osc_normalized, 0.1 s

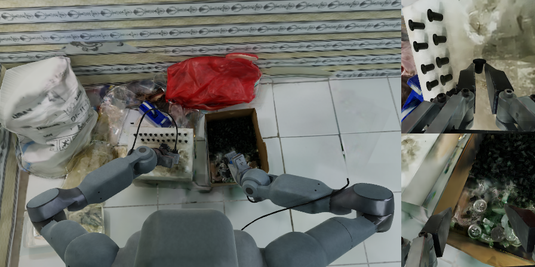R 385 -135 201, 44 25 -86, 49 -87 0, 60. L 460 110 129, 37 -25 -90, -89 19 -42, 12. Camera 49 -18 1552, 33 0 -94, 0 -100 0

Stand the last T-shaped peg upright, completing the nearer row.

[0.000, 0.000, 0.000, 0.000, 0.000, 0.000, -0.19, 0.020, 0.036, 0.005, -0.071, -0.008, 0.085, 1.00]
